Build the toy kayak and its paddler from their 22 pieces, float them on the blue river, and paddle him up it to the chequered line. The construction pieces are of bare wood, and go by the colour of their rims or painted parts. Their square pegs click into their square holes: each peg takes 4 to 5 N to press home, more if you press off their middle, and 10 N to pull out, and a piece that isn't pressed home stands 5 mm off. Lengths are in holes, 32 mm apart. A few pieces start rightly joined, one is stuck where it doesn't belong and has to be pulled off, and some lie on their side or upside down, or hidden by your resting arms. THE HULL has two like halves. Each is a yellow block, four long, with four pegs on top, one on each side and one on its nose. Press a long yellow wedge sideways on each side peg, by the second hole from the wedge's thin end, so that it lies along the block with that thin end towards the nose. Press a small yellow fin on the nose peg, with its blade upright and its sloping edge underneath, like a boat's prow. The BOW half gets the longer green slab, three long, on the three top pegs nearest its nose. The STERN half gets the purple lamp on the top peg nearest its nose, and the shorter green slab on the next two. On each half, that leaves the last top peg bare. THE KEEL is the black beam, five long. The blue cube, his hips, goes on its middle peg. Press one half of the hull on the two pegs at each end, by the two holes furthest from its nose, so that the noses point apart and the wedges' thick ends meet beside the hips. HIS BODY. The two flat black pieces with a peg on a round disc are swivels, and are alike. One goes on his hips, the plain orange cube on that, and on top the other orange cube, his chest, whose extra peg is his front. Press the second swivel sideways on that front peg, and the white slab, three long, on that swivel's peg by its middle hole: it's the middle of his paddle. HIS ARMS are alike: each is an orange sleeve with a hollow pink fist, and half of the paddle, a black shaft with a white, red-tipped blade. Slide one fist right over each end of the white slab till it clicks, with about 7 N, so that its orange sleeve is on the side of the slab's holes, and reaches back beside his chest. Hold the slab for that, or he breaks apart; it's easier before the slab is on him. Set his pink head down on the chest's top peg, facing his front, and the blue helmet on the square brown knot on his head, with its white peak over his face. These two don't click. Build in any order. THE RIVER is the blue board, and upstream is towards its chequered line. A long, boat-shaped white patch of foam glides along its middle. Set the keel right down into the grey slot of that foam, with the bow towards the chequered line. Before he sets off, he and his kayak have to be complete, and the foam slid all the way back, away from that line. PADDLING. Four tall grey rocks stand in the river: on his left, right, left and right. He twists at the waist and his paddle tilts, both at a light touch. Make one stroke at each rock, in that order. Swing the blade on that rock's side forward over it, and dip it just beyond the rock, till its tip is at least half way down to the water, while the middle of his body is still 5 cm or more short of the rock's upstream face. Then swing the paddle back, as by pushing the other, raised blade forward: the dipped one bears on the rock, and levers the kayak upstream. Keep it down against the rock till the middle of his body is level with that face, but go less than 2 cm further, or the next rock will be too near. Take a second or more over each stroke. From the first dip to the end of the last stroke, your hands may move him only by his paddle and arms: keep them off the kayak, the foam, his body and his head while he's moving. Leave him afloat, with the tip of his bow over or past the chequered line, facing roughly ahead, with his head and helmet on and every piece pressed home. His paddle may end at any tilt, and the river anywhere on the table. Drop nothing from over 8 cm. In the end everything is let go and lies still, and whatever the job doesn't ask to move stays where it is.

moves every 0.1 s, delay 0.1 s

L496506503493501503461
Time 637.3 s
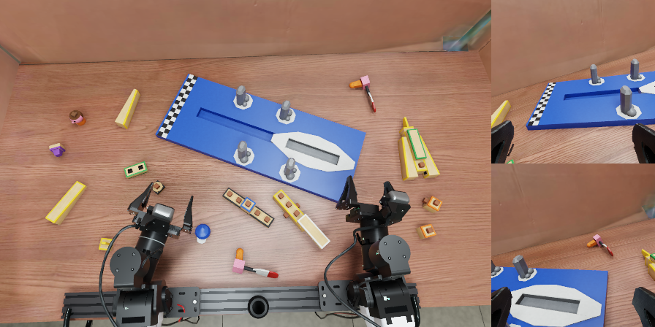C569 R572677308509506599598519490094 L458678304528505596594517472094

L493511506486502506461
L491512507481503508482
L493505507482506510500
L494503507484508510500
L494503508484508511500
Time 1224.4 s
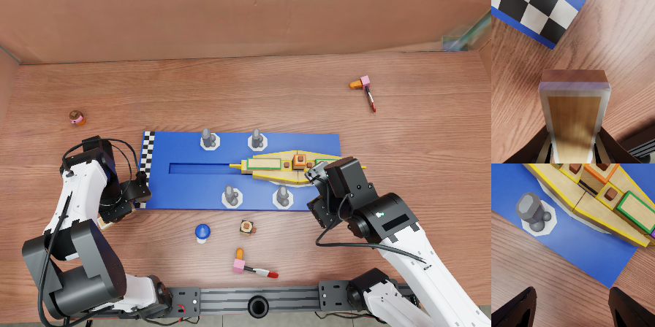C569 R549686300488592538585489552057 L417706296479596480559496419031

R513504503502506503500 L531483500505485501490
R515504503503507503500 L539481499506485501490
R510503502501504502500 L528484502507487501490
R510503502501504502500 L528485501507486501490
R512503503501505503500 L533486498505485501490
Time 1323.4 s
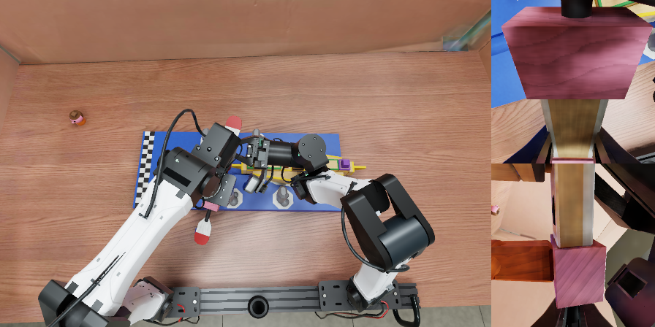C569 R488665324401489506506413451009 L483677304507598520595500469031

R495507492498497499492
R495507491498497499492
R495508489498496498492 L501497504502500499490
R495508487499495498492 L502494507504500499490
R496507487500495497492 L502493508505500499490
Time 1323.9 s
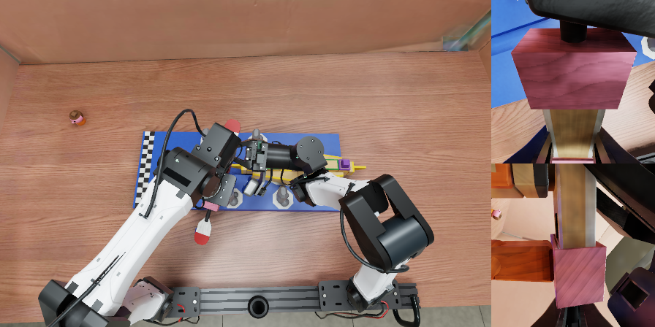C569 R487666322401490506506412452009 L483677304507598520595500469031

R495508485501494497492 L503492509505500498490
R494508484501493497492 L503491510506499498490
R493510482500492497492 L503490511506499498490
R493510482500492497492 L502490511506499498490
R493510482500492497492 L502491511506499498490
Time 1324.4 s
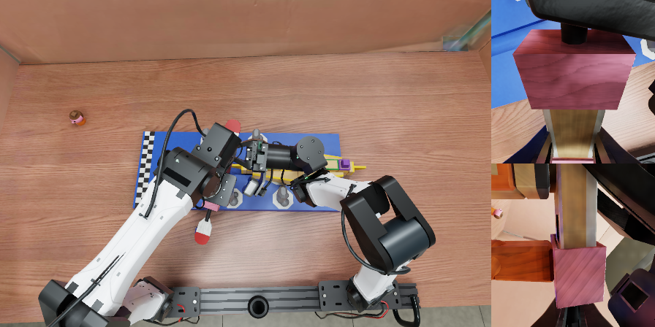C569 R487666322401491506505413452009 L483677304507598520595500469031

R493510482499492497492 L502491511506499498490
R493510482499491497492 L503491511506500498490
R495508486500493497492 L502493508505500499490
R496506489500495498492 L501494506504500499490
R497504491500496499492 L501495505503500499490
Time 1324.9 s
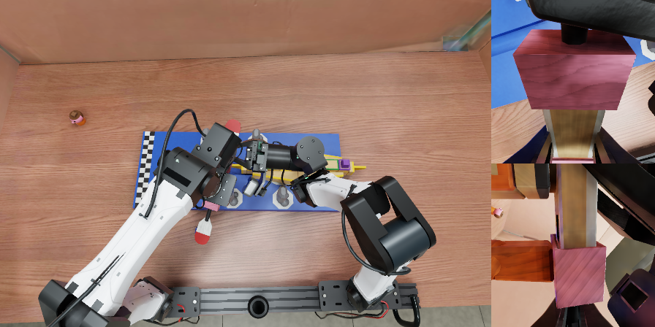C569 R487666322401491507505413451009 L483677304507598520595500469031

R497503494501497499492 L501496504
R498501496501498499492 L500497503502500500490
R499500499501499500492 L500499501501500500490
R500498501501500500492 L500500500
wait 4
R500498500
R500498499
